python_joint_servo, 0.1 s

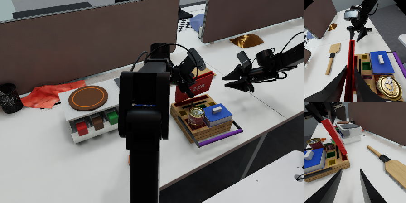R joints -19 109 60 -9 -71 -58, 408 -260 105, 44 86 -28, 89 -45 0, 43. L joints -32 116 96 -20 40 52, 400 -77 173, 10 -87 -49, -96 4 -27, 16. Camera -113 349 631, 68 -35 -65, -45 -89 0
right.servo_j([-0.334, 1.894, 1.040, -0.155, -1.239, -1.012])
right.gripper.move(0.043)
left.servo_j([-0.556, 2.023, 1.673, -0.352, 0.704, 0.899])
left.gripper.move(0.016)

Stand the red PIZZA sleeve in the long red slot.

right.gripper.move(0.044)
left.servo_j([-0.562, 2.013, 1.624, -0.290, 0.692, 0.889])
left.gripper.move(0.000)
